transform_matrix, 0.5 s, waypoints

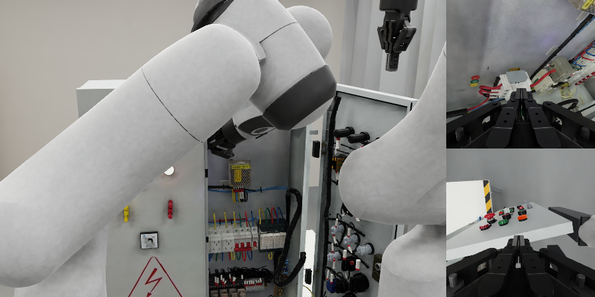R 388 -384 476, 2 -1 -100, -100 3 -2, 1. L 622 11 235, 59 62 -52, -35 -38 -86, 1. Camera -502 107 547, 95 -13 -27, -13 -99 0
right matrix: -0.028 -0.999 0.018 0.388 -1.000 0.028 -0.010 -0.384 0.009 -0.018 -1.000 0.476; gripper: 0.001
left matrix: 0.726 -0.347 0.594 0.622 -0.688 -0.382 0.617 0.011 0.013 -0.857 -0.516 0.235; gripper: 0.001

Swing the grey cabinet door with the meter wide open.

right matrix: -0.021 -1.000 0.005 0.399 -1.000 0.021 -0.005 -0.421 0.005 -0.005 -1.000 0.413; gripper: 0.000
left matrix: 0.684 -0.432 0.588 0.556 -0.727 -0.329 0.603 0.025 -0.067 -0.839 -0.539 0.235; gripper: 0.000
